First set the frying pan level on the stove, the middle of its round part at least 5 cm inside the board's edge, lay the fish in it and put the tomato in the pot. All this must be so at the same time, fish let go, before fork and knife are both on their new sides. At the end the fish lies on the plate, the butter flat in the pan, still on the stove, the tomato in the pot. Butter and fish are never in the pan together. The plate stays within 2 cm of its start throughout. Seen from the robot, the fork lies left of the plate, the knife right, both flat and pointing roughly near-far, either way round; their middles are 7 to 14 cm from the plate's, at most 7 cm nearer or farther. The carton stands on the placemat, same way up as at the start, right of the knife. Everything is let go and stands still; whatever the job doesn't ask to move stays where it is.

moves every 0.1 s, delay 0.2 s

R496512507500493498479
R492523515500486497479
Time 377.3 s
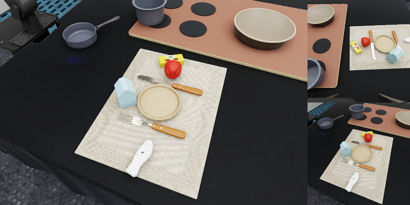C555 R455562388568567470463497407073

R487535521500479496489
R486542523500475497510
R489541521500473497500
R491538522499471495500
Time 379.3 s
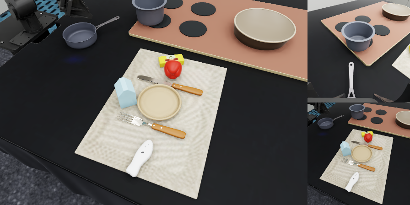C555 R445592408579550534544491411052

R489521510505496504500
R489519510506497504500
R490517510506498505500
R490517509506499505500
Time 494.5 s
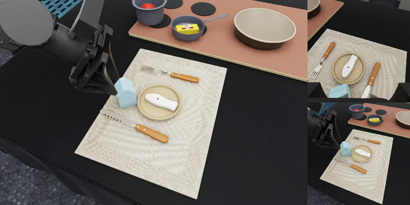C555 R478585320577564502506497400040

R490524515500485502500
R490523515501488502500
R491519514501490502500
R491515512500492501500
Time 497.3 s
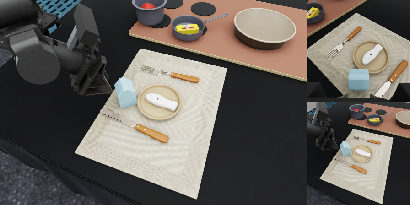C555 R471596330572565524535496406040

R500499501501500501521
hold
R499502501
R499502501
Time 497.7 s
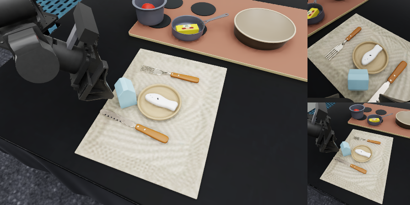C555 R471595330572565524535495406075

R499504501
R499507501
R510518505501499501500
R520526508501497501500
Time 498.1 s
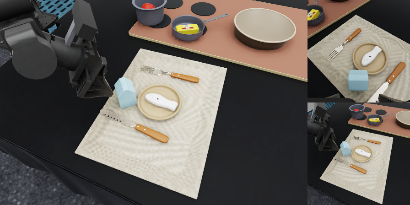C555 R471594330572565524535495406073

R522527508
R523532508
R522535508
R519537507
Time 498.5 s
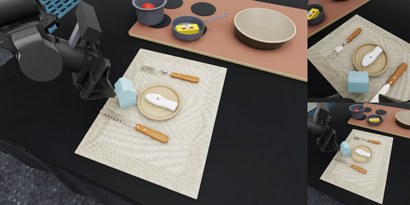C555 R474596330572565524536495407073

R517534504
R515530502500500501500
R514528502
R512527503
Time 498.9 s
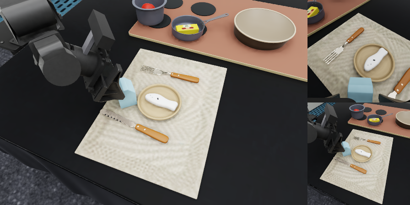C555 R477601332572565526537496407073

R511528504
R511528505
R510529505
R509528505
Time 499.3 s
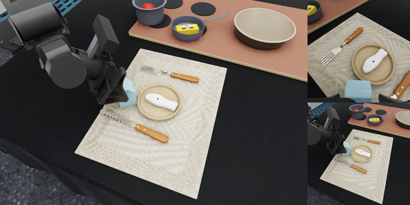C555 R479603332572564525537494407073

R508525504
R506523504
R505521504
R505520504
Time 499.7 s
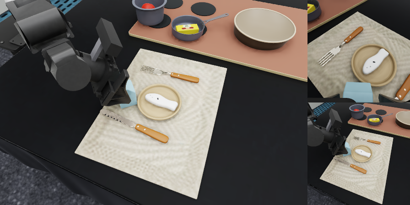C555 R480605333573564526538494407073

R505520505
R504518504
R502513503
R501506500
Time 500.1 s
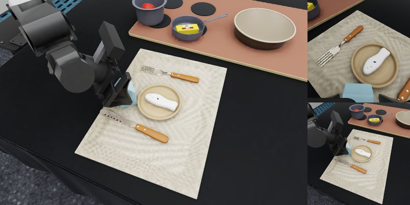C555 R481608333572564526538495407073

R500499497
R500497497
R499497498
R499497498
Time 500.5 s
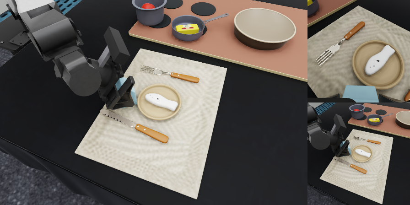C555 R482611334571566526538497407073

R499497498
R500497499
R500497499
R500497499
R500497499
R501497500
R501497500
R501497500
R500497499
R500498500
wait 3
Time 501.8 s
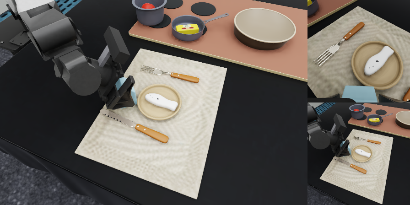C555 R482611334571566526538496407073

R500499501500499500460
R500499501500499500460
R500499501500499500460
R499501501500499500460
R500501501500499500460
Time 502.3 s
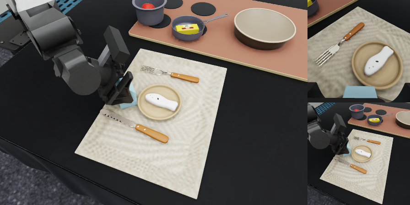C555 R482611334571566526538496407045

R500501500500500500460
R500485500
R500469499
R499456493500506499490
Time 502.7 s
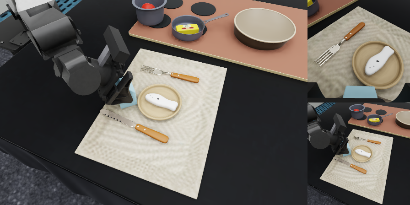C555 R482611334571566526538496408044

R498453488500512500490
R493469481503519501490
R490475472503524502490
R489480461501527500490
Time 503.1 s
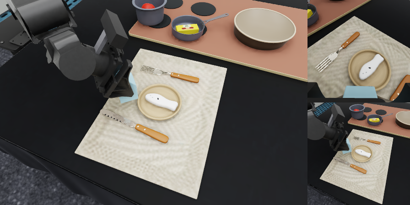C555 R483600331573565523534494406044

R490480452498529498490
R491482448496530497490
R492486449496530497490
R491492451497529497490
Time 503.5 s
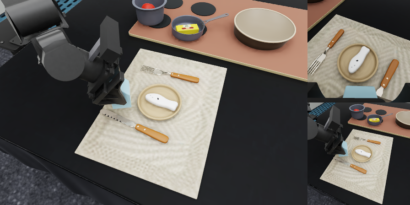C555 R480600323573567509513500401044

R491496452497529497490
R491504456497527497490
R491511462498524497490
R492514470499520498490
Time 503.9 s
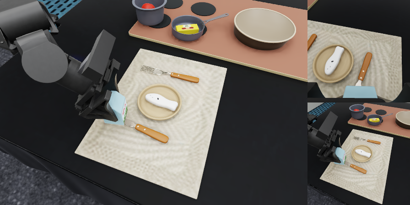C555 R477600310573567489488497401044

R494512476499515498490
R497510480498510497490
R497514484498507498490
R495518487500506499490
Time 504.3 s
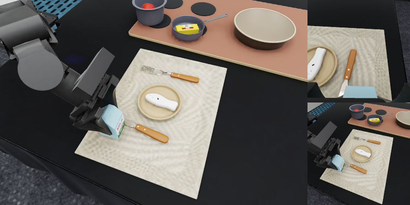C555 R474603304571567478473496404044

R494518489500505499490
R494518490501505499490
R494518491501504499490
R495518491500504499490
